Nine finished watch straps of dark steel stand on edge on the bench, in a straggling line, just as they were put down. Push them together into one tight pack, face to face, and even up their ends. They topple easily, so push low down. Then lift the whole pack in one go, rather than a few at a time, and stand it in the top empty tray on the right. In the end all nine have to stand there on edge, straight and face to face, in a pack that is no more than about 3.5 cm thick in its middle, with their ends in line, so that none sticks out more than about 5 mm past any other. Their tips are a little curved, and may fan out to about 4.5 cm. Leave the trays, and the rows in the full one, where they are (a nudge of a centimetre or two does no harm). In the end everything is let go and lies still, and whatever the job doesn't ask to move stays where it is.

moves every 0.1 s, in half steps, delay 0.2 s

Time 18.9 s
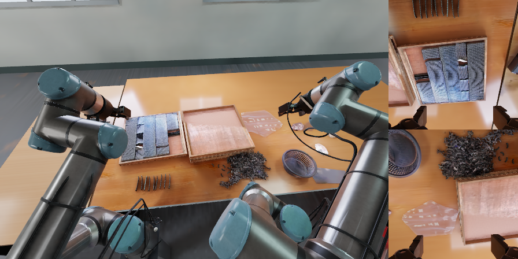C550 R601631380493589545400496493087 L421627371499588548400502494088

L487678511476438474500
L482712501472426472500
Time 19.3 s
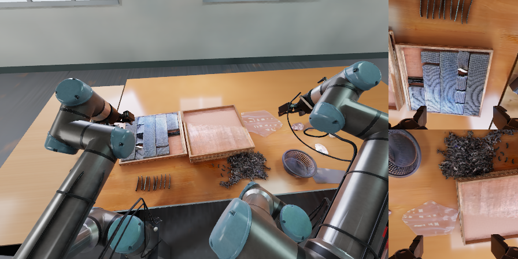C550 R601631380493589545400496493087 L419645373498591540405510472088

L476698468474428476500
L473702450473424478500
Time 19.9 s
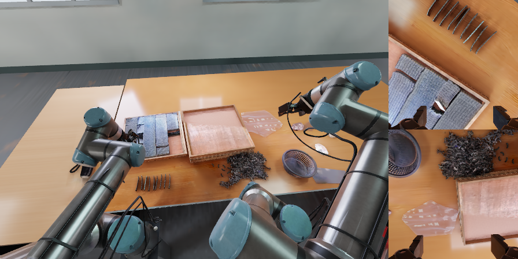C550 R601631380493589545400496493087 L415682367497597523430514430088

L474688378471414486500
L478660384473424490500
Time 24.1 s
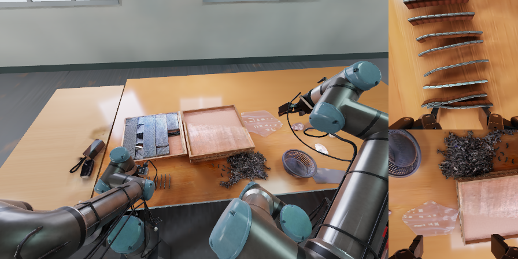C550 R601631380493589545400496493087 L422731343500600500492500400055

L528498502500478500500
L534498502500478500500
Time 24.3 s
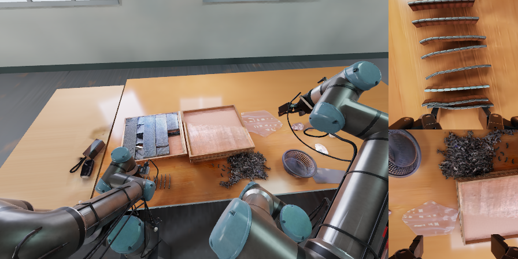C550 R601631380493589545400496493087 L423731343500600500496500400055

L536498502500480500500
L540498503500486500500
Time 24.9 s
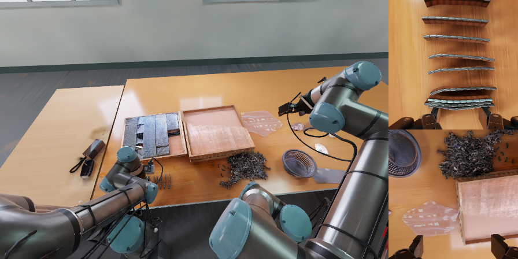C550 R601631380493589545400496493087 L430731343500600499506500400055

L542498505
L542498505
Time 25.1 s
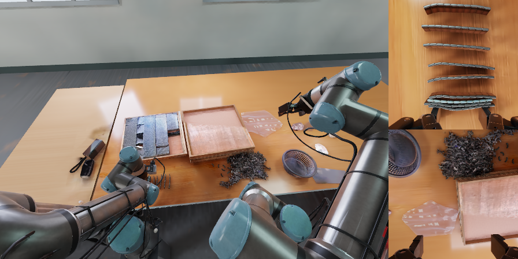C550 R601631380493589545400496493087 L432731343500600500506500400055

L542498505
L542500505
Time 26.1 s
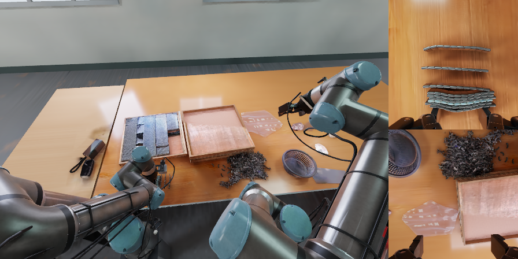C550 R601631380493589545400496493087 L445731344500600500506500400055

L534498504
L532498504
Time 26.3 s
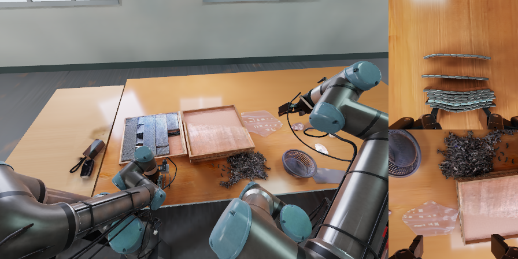C550 R601631380493589545400496493087 L447731344500600500506500400055

L530498506
L528498506
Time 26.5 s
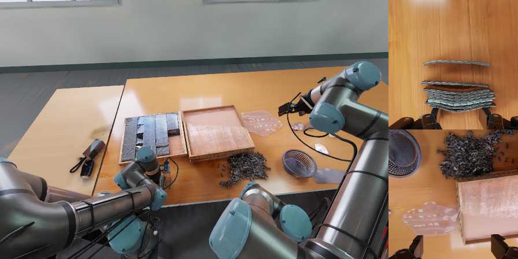C550 R601631380493589545400496493087 L449731344500600500506500400055

L526496506
L526496506
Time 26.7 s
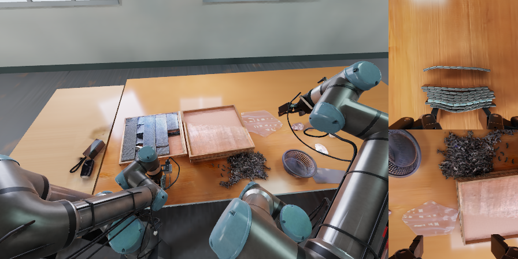C550 R601631380493589545400496493087 L451732344500600500506500400055

L524498506
L522498505
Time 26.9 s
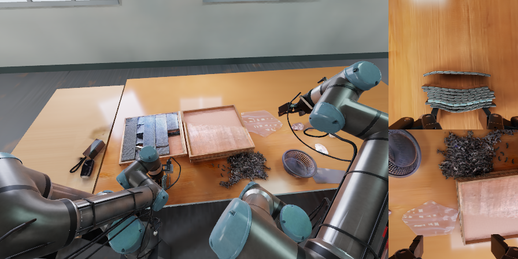C550 R601631380493589545400496493087 L452731344500600500506500400055

L520498503
L518498505
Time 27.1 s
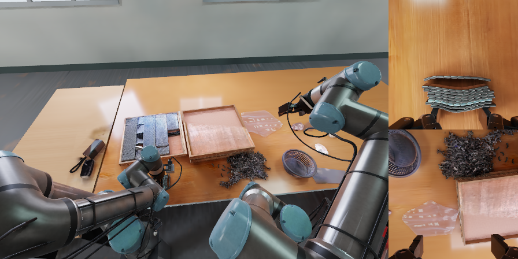C550 R601631380493589545400496493087 L454731344500600500506500400055

L518498505
L516498505
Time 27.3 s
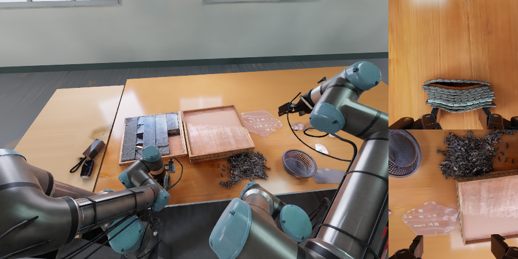C550 R601631380493589545400496493087 L454731344500600500506500400055

L516498505
L514498503
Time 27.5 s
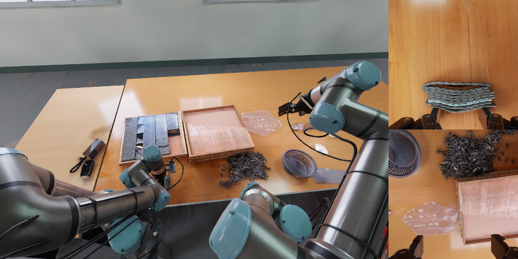C550 R601631380493589545400496493087 L455731344500600500506500400055

L512498503
L510498503
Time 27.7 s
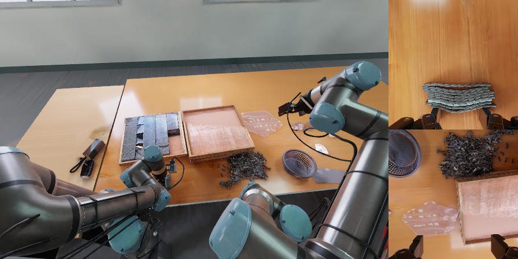C550 R601631380493589545400496493087 L456731344500600500506500400055

L510498505
L510498505
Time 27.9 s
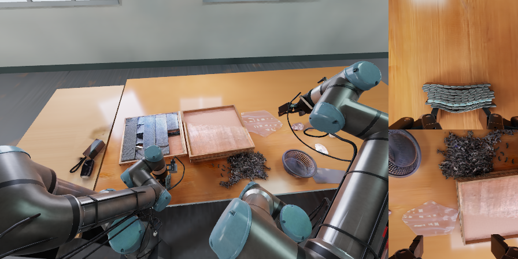C550 R601631380493589545400496493087 L457731344500600500506500400055

L512498505
L512498505
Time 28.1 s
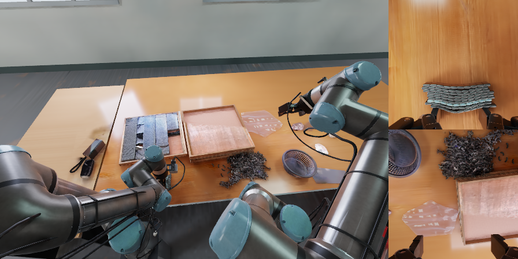C550 R601631380493589545400496493087 L457731344500600500506500400055

L512498505
L510498505
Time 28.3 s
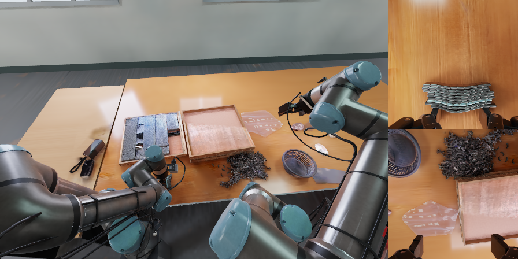C550 R601631380493589545400496493087 L458731344500600500506500400055

L510498505
L510498503
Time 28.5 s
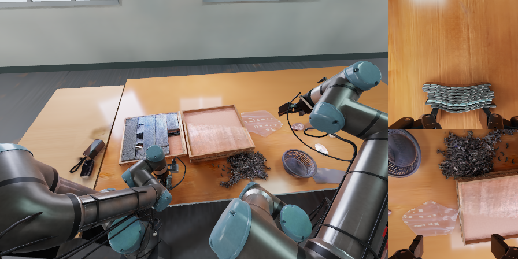C550 R601631380493589545400496493087 L458731345500600500506500400055

L510498503
L508498503
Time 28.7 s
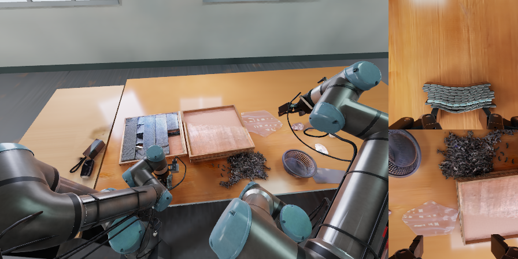C550 R601631380493589545400496493087 L459731345500600500506500400055

L506498504
L504496504
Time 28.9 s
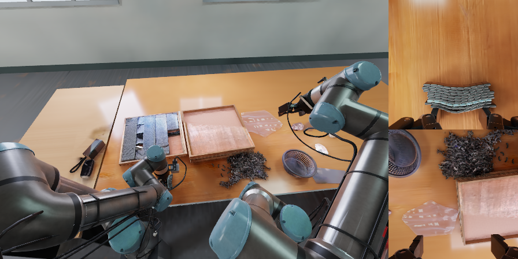C550 R601631380493589545400496493087 L459731345500600500506500400055

L504496504
L502498504
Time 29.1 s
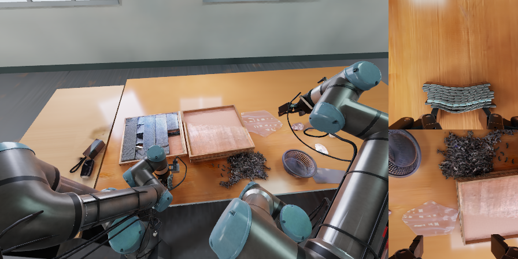C550 R601631380493589545400496493087 L459731345500600500506500400055

hold
hold
hold
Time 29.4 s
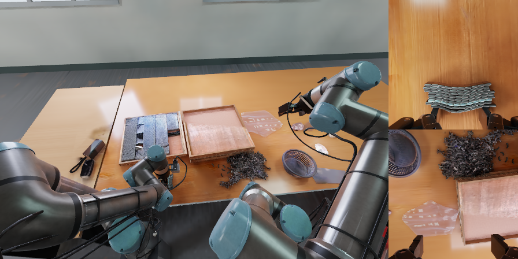C550 R601631380493589545400496493087 L460731345500600501506501400055

hold
L494496496506500500500
L488492493514500501500
L485484485528498502500
L484480477540498503500
L487482479536500502500
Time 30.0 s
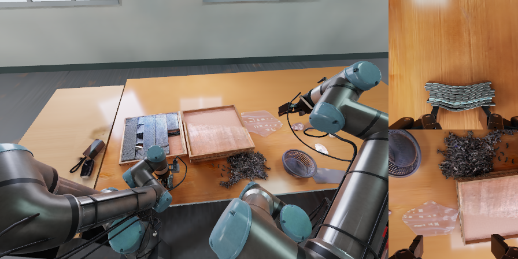C550 R601631380493589545400496493087 L459730345499600504506504400055

L496486476534500502500
L502488472530500502500
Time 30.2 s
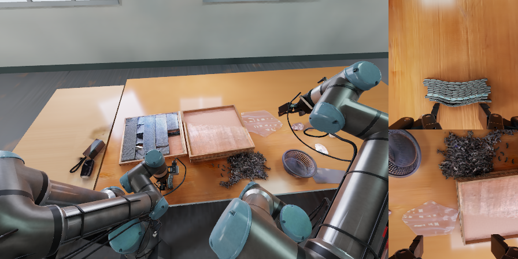C550 R601631380493589545400496493087 L458729343499599513507513401055

L514492475522500501500
L521496479514500501500
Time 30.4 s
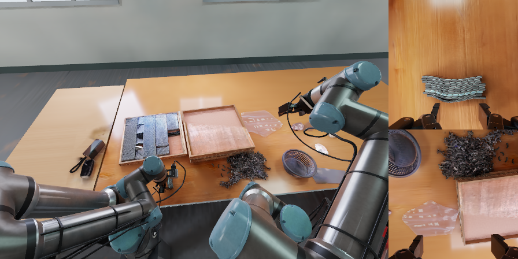C550 R601631380493589545400496493087 L458728342498598520506520402055

L531500488508500501500
L538502495
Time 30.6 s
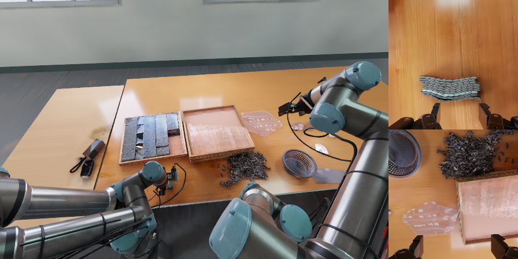C550 R601631380493589545400496493087 L459727341498597523506523403055

L532502498
L528502502502508502500
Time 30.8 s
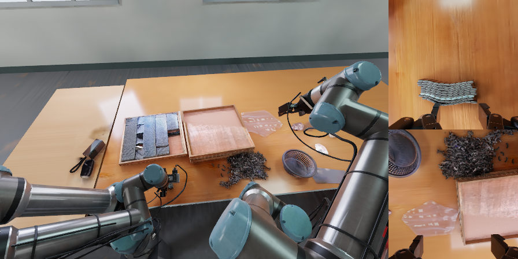C550 R601631380493589545400496493087 L461727340498597525506525404055

L524500508500516504500
L515500517500514504500
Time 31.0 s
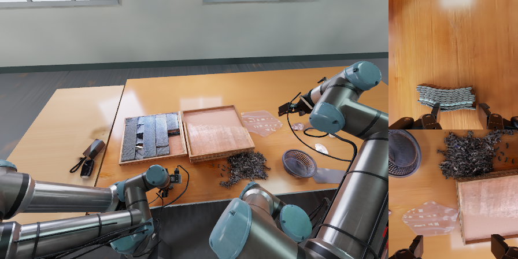C550 R601631380493589545400496493087 L463727340498597526506526404055

L508500527500512502500
L504500526500506502500
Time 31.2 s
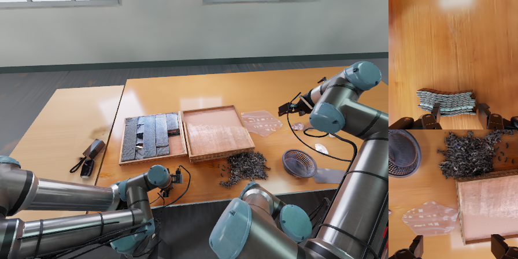C550 R601631380493589545400496493087 L464727340498597526503526403055

L500502522
L501502514
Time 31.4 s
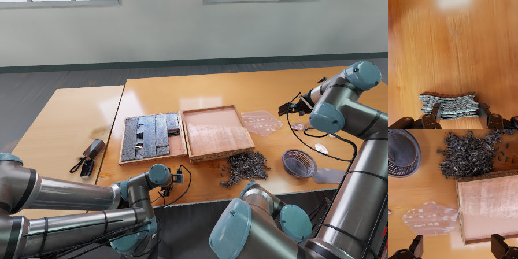C550 R601631380493589545400496493087 L465727342498597526500526403055

L500502506
L501500490500498498500
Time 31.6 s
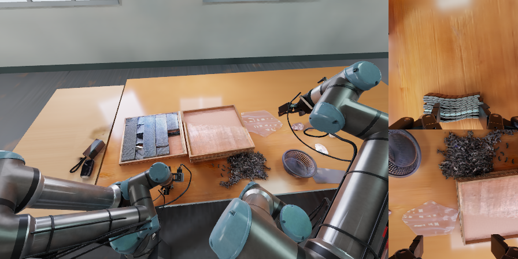C550 R601631380493589545400496493087 L465727344498597526500526403055

L500500476500494498500
L500500472500494498500
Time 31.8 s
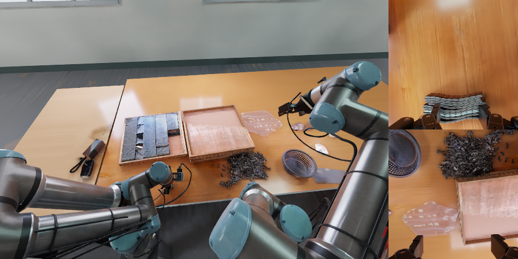C550 R601631380493589545400496493087 L465727344498597526500526403055

L504502474500490498500
L507502480500488498500
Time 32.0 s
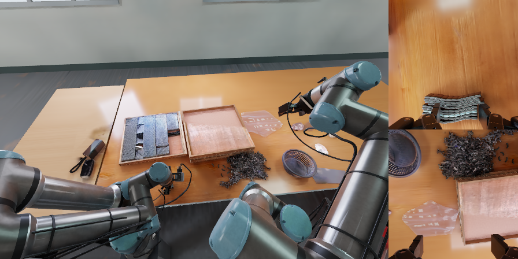C550 R601631380493589545400496493087 L465727342498597526501526403055

L515502489500490498500
L518502495500492498500
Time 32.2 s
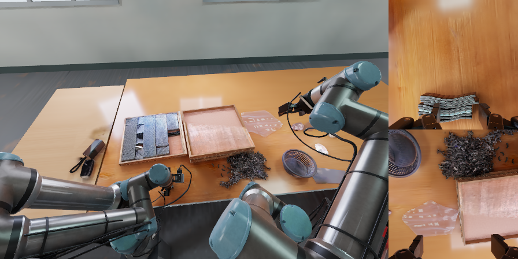C550 R601631380493589545400496493087 L465727341498596526503526404055

L516502501
L514502507
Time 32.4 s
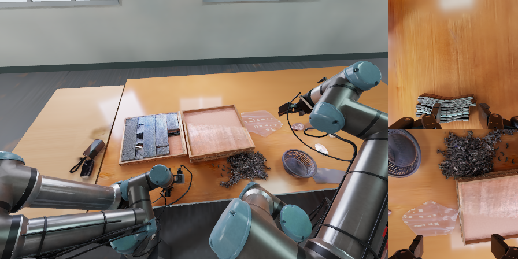C550 R601631380493589545400496493087 L466727340498596526506526404055

L509502517
L504500524
